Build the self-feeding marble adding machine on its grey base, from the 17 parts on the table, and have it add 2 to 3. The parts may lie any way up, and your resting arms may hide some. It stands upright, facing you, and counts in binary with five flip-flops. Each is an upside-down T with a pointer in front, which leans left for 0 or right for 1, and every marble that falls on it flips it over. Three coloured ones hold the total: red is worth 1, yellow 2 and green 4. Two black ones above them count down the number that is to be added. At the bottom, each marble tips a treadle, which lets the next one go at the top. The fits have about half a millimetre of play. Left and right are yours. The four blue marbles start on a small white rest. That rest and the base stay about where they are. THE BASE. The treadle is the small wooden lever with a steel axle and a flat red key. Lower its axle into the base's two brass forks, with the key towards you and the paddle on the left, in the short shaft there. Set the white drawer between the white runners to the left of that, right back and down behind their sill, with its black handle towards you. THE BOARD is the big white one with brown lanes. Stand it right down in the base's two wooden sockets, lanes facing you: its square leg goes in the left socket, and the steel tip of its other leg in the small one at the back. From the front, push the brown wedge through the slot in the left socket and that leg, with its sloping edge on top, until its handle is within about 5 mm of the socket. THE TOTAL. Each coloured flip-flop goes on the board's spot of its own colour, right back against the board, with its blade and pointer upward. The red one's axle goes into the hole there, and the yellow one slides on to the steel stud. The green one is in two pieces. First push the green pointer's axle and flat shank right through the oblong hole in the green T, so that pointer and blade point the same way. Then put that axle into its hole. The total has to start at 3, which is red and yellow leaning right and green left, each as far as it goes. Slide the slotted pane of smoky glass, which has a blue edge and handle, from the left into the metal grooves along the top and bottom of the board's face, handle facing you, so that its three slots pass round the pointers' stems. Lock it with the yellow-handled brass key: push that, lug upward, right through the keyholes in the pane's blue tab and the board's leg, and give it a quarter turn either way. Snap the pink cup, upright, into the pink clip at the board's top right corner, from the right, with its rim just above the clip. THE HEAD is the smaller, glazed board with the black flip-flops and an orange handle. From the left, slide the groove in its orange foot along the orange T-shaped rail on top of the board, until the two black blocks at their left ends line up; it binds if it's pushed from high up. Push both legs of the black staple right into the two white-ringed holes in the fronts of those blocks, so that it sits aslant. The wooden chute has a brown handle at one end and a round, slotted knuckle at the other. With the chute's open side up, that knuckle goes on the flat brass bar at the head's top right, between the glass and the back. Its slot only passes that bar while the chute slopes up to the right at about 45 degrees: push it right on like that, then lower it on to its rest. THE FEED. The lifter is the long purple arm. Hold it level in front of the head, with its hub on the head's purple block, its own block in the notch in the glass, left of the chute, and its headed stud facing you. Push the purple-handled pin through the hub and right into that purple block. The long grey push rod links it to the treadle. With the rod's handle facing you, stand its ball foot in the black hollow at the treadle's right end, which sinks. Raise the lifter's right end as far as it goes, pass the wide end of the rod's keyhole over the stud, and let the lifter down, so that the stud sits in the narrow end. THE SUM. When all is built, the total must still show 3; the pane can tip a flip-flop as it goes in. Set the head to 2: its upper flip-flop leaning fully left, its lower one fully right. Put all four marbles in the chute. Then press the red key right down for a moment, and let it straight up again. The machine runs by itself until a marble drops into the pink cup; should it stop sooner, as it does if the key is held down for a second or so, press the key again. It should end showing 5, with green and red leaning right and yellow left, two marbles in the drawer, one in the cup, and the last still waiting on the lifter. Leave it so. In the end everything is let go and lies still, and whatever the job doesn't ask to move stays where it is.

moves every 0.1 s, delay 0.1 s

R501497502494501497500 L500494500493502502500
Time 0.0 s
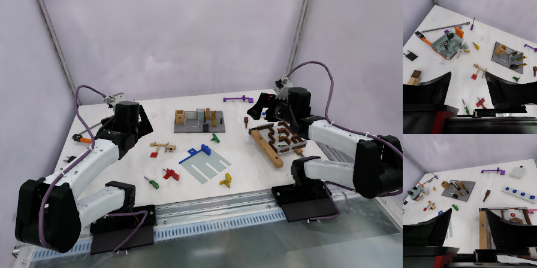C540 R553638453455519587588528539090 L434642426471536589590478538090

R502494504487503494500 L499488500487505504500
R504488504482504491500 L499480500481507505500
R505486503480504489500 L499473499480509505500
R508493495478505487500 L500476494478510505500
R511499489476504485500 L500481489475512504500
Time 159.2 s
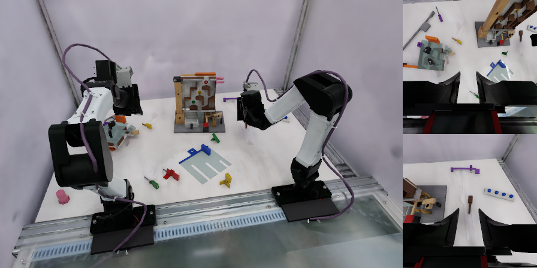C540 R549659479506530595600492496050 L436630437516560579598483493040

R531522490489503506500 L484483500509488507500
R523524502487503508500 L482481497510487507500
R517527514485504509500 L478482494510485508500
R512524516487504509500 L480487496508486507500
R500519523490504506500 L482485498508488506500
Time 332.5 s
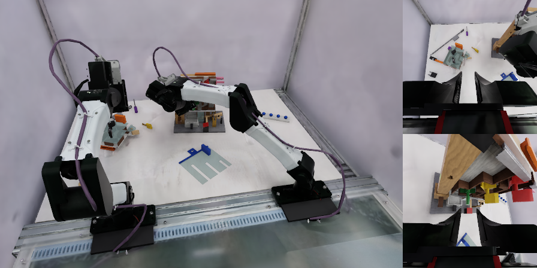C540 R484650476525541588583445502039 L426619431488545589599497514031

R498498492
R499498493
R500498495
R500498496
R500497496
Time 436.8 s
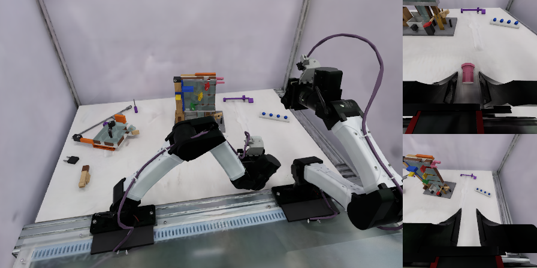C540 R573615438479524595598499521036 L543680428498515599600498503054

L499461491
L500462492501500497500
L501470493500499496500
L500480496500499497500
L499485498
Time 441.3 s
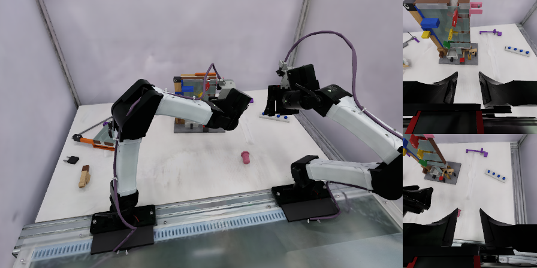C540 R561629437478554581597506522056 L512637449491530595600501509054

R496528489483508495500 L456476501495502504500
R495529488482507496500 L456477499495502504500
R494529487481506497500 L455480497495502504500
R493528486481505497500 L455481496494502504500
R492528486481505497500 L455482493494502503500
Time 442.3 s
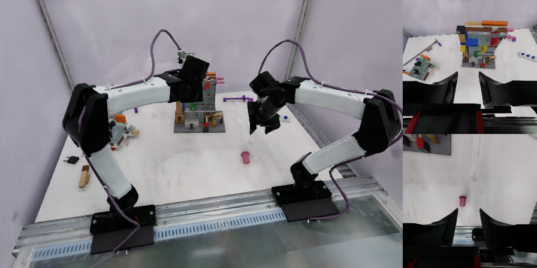C540 R550650434488584552599505513056 L481618449488537592599501512054

R492526483480504497500 L455496484494503502500
R492525483480504497500 L455498484494503502500
R492524482480504497500 L456500484494503502500
R493524482481504496500 L457504483494504502500
R494523482481504496500 L458507483494504501500
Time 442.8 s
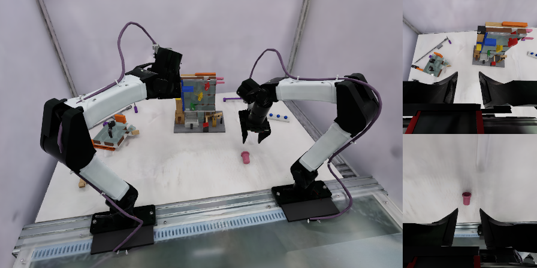C540 R544662431493595531600504509056 L461614444486542590599501515054

R495522483482504497500 L459510483494504501500
R498518485484504497500 L461511483495505500500
R501515486487504497500 L463513483496505500500
R503512488489504497500 L465514483496506499500
R505507491492504497500 L469512484498506499500
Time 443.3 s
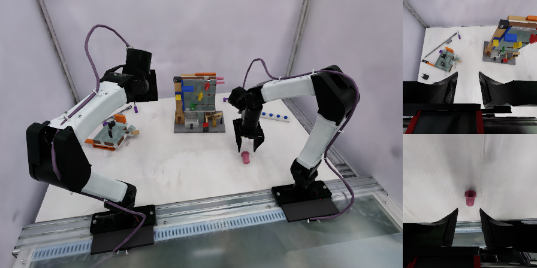C540 R541670428496599516600503506056 L442616438484547587598500518054

R506503492494503498500 L475510486499507499500
R506499493496502498500 L481510488500508500500
R506498494497502498500 L487508491501508500500
R507498494497502498500 L493507494501508500500
R507498494497502498500 L496504496502507500500
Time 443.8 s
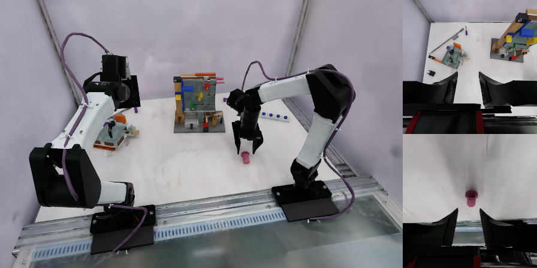C540 R540671428497599513600503505056 L431618433484548586598499518054

R507498493497502498500 L497502497503506501500
R507498494497502497500 L496501497503504501500
R506498495498501498500 L495500497504504501500
R504498497 L494499498504503501500
R503499498 L494499499504503501500
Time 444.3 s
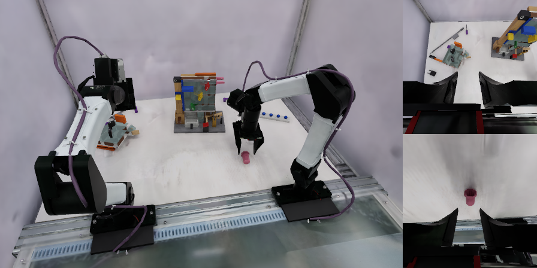C540 R541671427498599511600502504056 L428619431486547587599498517054

L496498500504503501500
L499499501503504501500
L501499502503504501500
L502500503503504501500
L502500503503504501500
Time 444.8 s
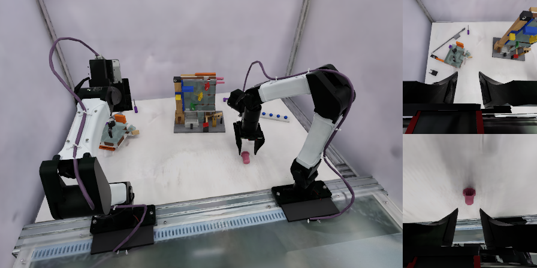C540 R542671427499599511600501503056 L427619430487547587599497517054

L501500503503503501500
L501499503503503501500
L501498503503502501500
L501496503503502501500
L500497502
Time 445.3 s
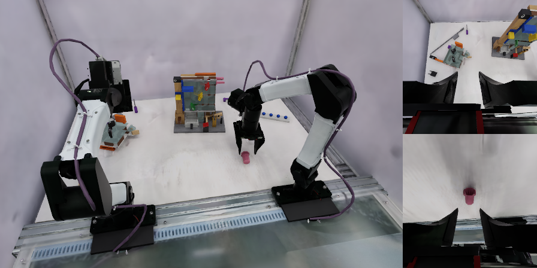C540 R542670427498599511600501503056 L427619430488545588599498514054

R501502499 L500498501
R501501499
R501501499
R501501499
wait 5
R501510498
R501516498501500500500
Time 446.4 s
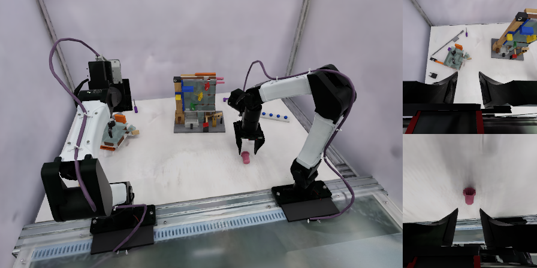C540 R542671427498599511600501503056 L427618431489544589599498513054

R500518498
R497516502
R493513506504501502500
R493513506503501502500
R494511505
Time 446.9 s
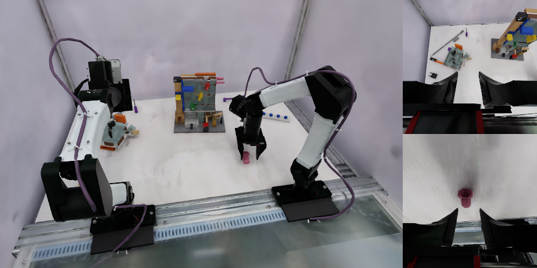C540 R544676424499600510600500503056 L427618431489544589599498513054

R494512505
R494512504
R495511503
R495511503
R495510503
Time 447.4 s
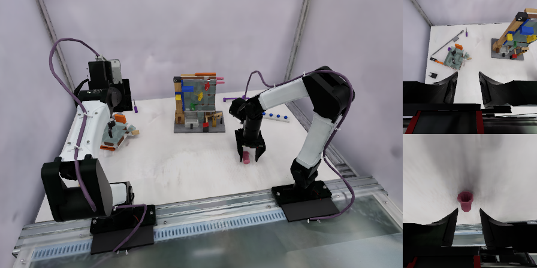C540 R544679424499599511600501503056 L427618431489544589599498513054

R495508503
R495507503
R495505503
R495505503
R495504502
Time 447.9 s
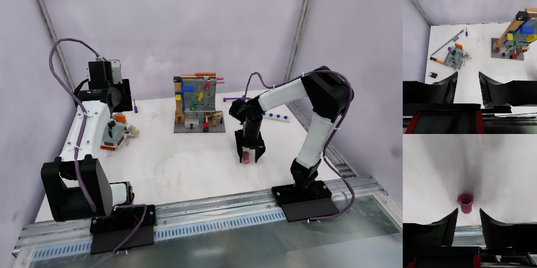C540 R543680425498599511600501503056 L427619431489544589599498513054

R496504502
R496504502
R498502502
R499501502
hold
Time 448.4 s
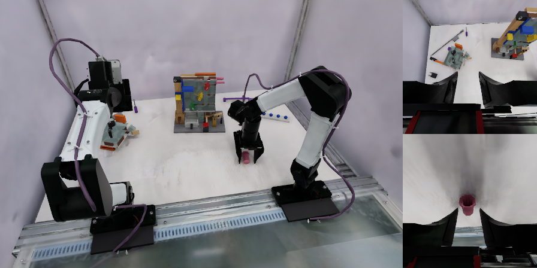C540 R542681425498599511600501503056 L427619431489544589599498513054

hold
R500499500500500500460
R500499500500500500460
R500499500500500500460
R500499500500500500475
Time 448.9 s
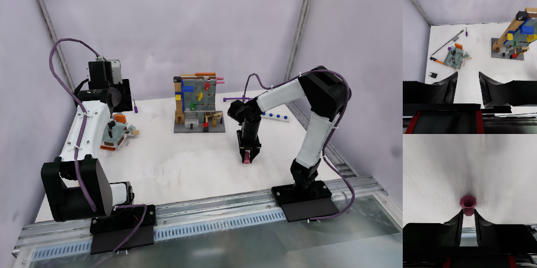C540 R542681425498599512600501502026 L427619431489544589599498513054

R500499500500500500475
R500500500500500500476
R499488500
R498476501501500501490
R500464504503499501490
R501455508505498501490
R501459520511495504490
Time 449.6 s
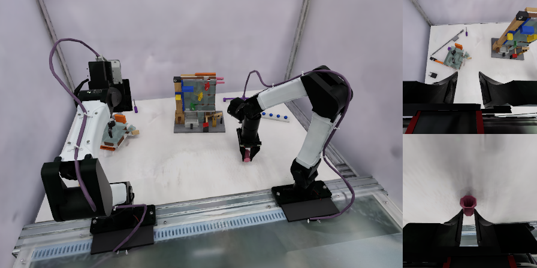C540 R541675426497599514600502502026 L427619431489544589599498513054

R501467529516492506490
R504476532518490507490
R503478537521488508490
R497477538522486510490
R492477538522484512490
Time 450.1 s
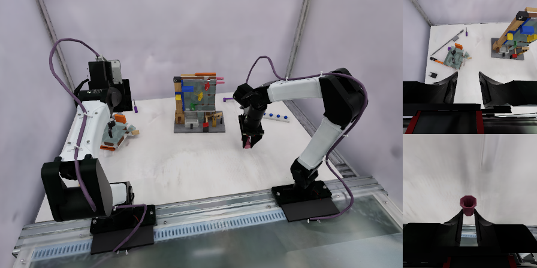C540 R542666435488594530599509512026 L427619431489544589599498513054

R490475540524484513490
R489474542525484513490
R488471543526484513490
R487468545527483514490
R486467545527483514490
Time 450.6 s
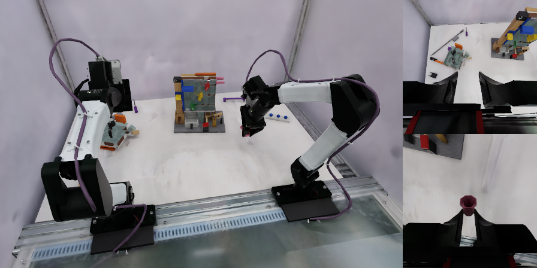C540 R542660445474584547595514526026 L427619431489544589599498513054

R486466545528483514490
R485467545528482513490
R484469545528482513490
R485466545529482513490
R484465545529482514490
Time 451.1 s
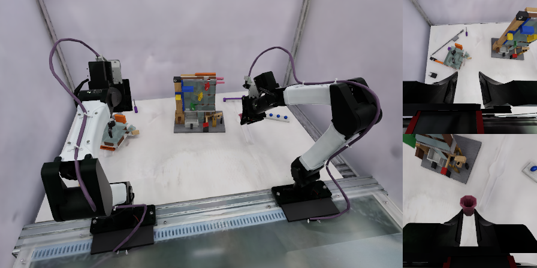C540 R541654458458567561589517542026 L427619431489544589599498513054

R484464544529481514490
R484462544530481514490
R484458543532481513490
R484454543534481513490
R485453538532483512490
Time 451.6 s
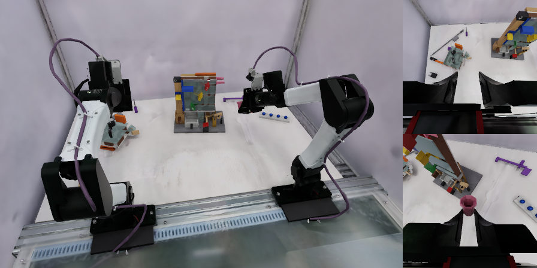C540 R539648474440542568579516559026 L427619431489544589599498513054

R487453532529485510490
R488453527527486509490
R489451526527487508490
R491452526526488509490
R492455524524489508490
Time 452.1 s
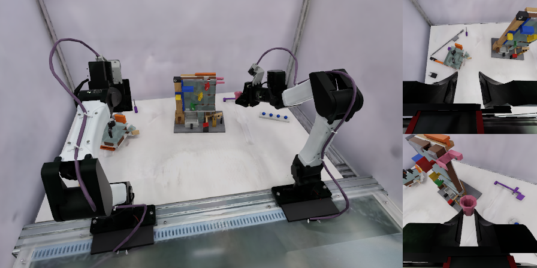C540 R537643482431525568572512569026 L427619431489544589599498513054

R493458520522490508490
R493461516519491507490
R494463514518492507490
R495465513517492506490
R496466513517493506490
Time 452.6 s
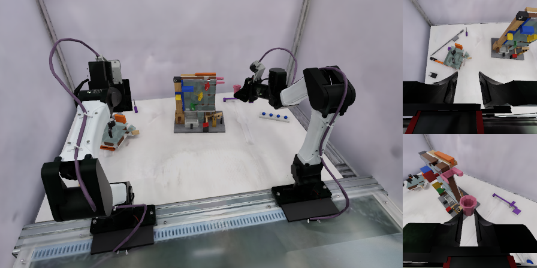C540 R535638488425511565566507575026 L427619431489544589599498513054

R497468513517493505490
R498470509515494504490
R498472507513495503490
R499473504511496502490
R499475504510496502490
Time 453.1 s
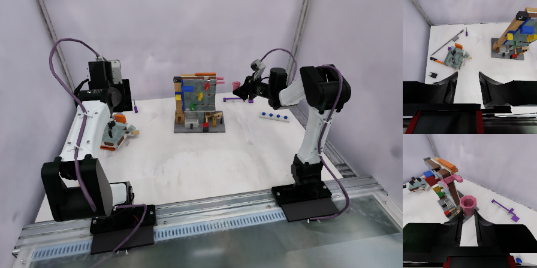C540 R535636490423505563563504577026 L427619431489544589599498513054

R499477504510497502490
R500477504509497502490
R500480503508498501490
R500487502506498501490
R499495500503499500490
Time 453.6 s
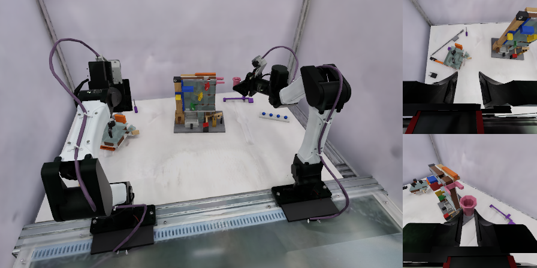C540 R535631491421499562562500579026 L427619431489544589599498513054

hold
R500502500
R501503500
R501503500
R501503500
R501503500
R501503500
R501503500
R501503500
R500503500
R500503500
R500503500
R500503500
R500502500
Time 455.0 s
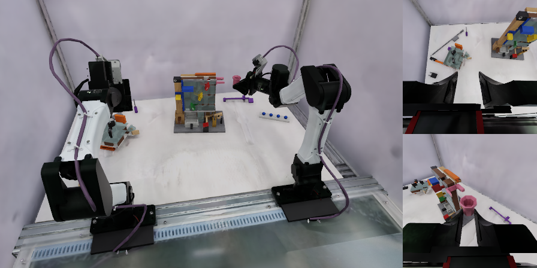C540 R534630491420498561561498579026 L427619431489544589599498513054

hold
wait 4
R497500500
R494500500
R492500500
R491501501
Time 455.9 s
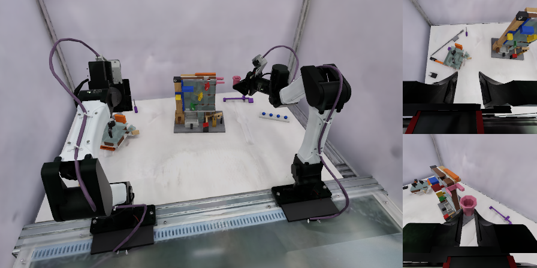C540 R534630491421498561561499579026 L427619431489544589599498513054

R488501501
R490500502
R493498502
R496496503
R497495503
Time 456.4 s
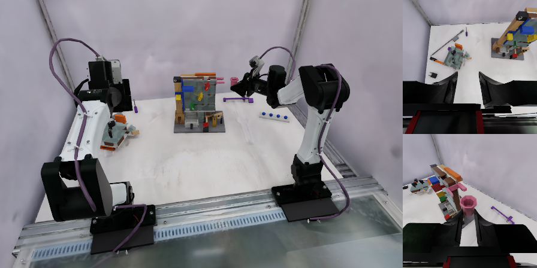C540 R532631490421499561561499579026 L427619431489544589599498513054

R497495502
R496495502
R496495502
R497497501
hold
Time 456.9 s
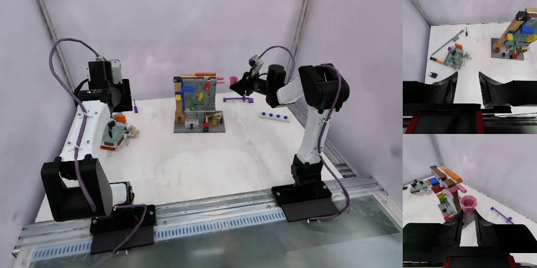C540 R531630491421498561561499579026 L427619431489544589599498513054

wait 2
R498500500
R496500500
R493500499
R492499499
R494499500
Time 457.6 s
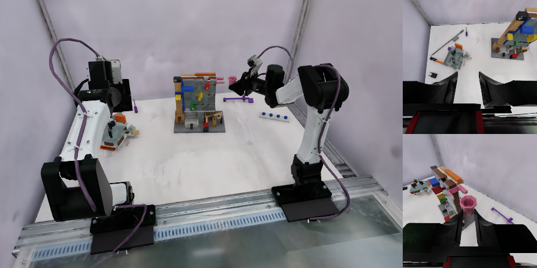C540 R530631491421499561561499579026 L427619431489544589599498513054

R497498501
R500498502
R500498501
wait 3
R498499500
R495499500
R493500500
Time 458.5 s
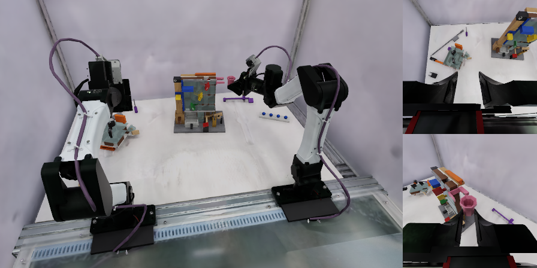C540 R528630491421498561561499579026 L427619431489544589599498513054

R492501500
R493501500
R494502500
R493501500
R493501500
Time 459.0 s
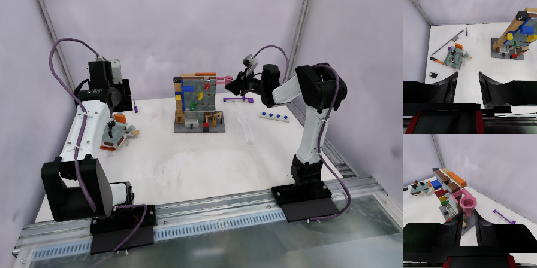C540 R525630491421498561561498579026 L427619431489544589599498513054

R493501501
R493501501
R496501501
R498501501
hold
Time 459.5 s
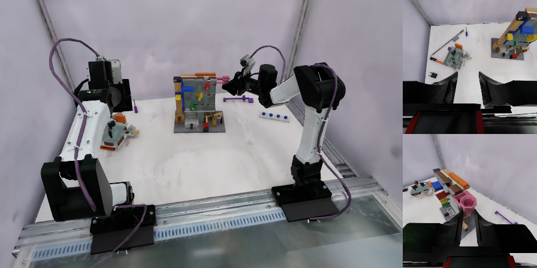C540 R523630491421498561561498579026 L427619431489544589599498513054

hold
R497502500
R494502500
R491502500
R491501500
R491501500
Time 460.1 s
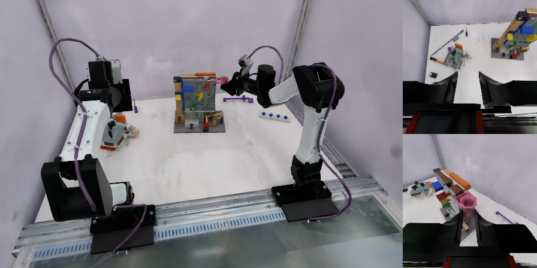C540 R520631491421498561561498579026 L427619431489544589599498513054

R492501500
R490500500
R488500498
R488500498
R491500497
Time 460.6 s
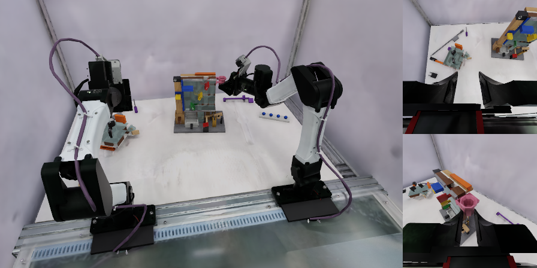C540 R518631491422498562562498578026 L427619431489544589599498513054

R494500498
R496500498
R497499498
R497499498
R497499498
R497499498
R497499498
R498500499
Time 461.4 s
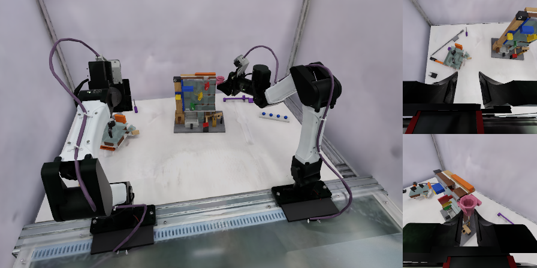C540 R517630491421498562562498579026 L427619431489544589599498513054

hold
hold
R500500499500499500530
R500500500500499500530
R500500499500499500527
hold
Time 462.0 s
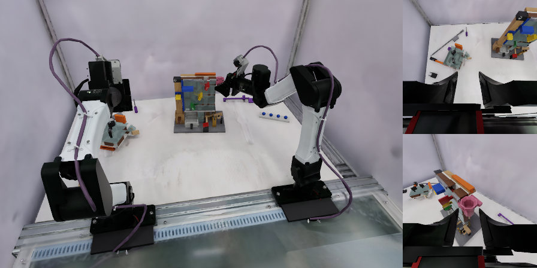C540 R516630491421498561561498579053 L427619431489544589599498513054

hold
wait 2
R508500494
R513500490499499500500
R516500487
R518497485
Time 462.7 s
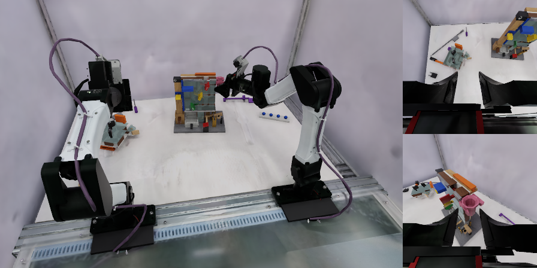C540 R517632489420500560560499580054 L427619431489544589599498513054

R517491485
R515490486500500500500
R513492487
R511496490
R512497491499501500500
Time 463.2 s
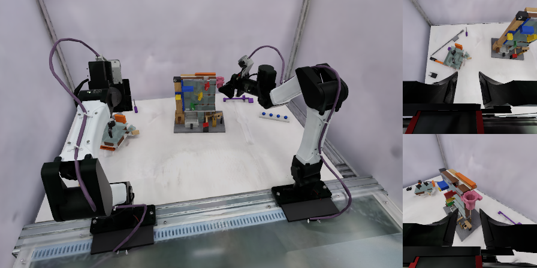C540 R521629486419499559559498581054 L427619431489544589599498513054

R514496493500502500500
R513496493
R511496494
R507497494
R506500495
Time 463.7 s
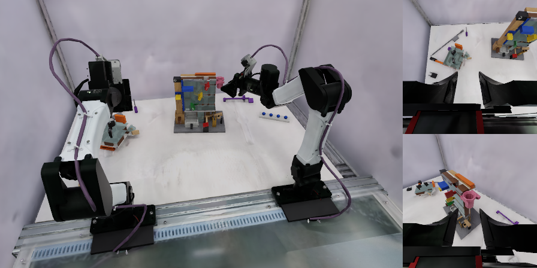C540 R523628486420498560560498580054 L427619431489544589599498513054

R506501495
R506501495
R506500496
R504499498
R502499499
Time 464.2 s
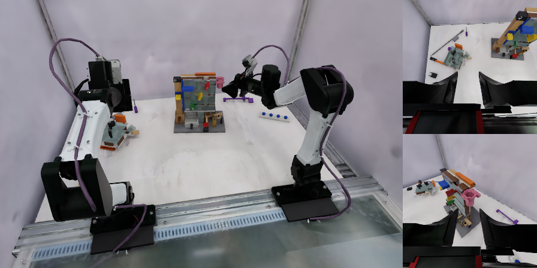C540 R524628484420498560560498580054 L427619431489544589599498513054

hold
R500503500
hold
hold
hold
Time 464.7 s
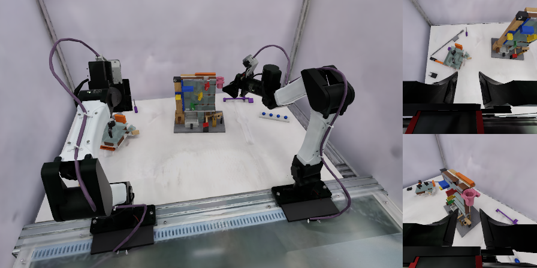C540 R524628484420499560560498580054 L427619431489544589599498513054

hold
R513498497497507498500 L498503504496503504500
R527495492494513496500 L497505508492507508500
R538492485491518494500 L495509512489511511488
R544488482490521493500 L494514513487514513488
R536496487490518494500 L496517508488513511491
R535503488488517493500 L498516506489514512500
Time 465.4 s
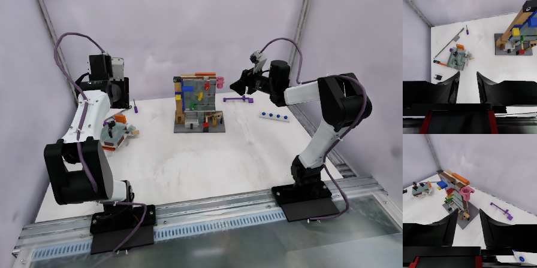C540 R535619478431503572572499569054 L424622436491553584599509505042

R535507489486518493500 L498512507490515512500
R533505490487517493500 L498509508491514511500
R536497485489518494500 L496513509489514511500
R539493483489519494500 L496516508488515512500
R535493485490517495500 L497514507489514510500
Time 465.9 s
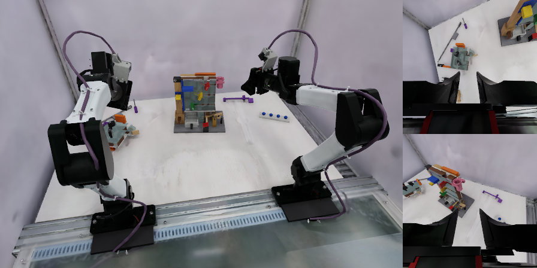C540 R546620472445518582583502555054 L422625440495561579597522490042

R537493483489518495500 L497515507489514511500
R538496480487518496500 L497516507488515512500
R535499482487517496500 L498513506490514511500
R536497478488518496500 L498515508488515512500
R536496476488518496500 L498516508487515514500
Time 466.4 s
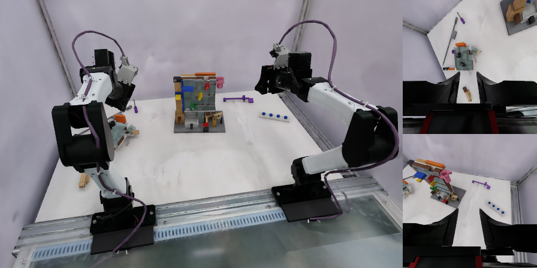C540 R557617465461529588592502540054 L420629445496568573592531475042

R531497479489516496500 L498514506488513512500
R528499481490514496500 L497516506487514513500
R523503482490511495500 L496518506485515514500
R516505488492508497500 L495519510484517516500
R511501493495506498500 L495522511483519517500
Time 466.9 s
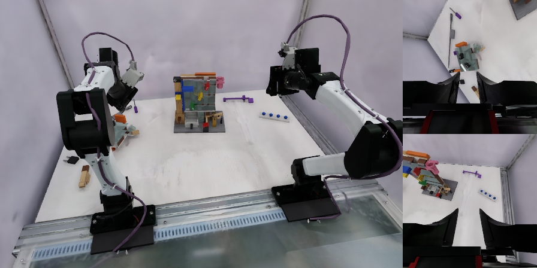C540 R566617457476540588596500526054 L418633450496576564581540458042

R506497499498504499500 L494523508482519517500
R504494502500503500500 L493522507482519518500
R503491503 L493520508482519518500
R502490504502502501500 L494520508481520518500
R502491504 L493521507481520517500
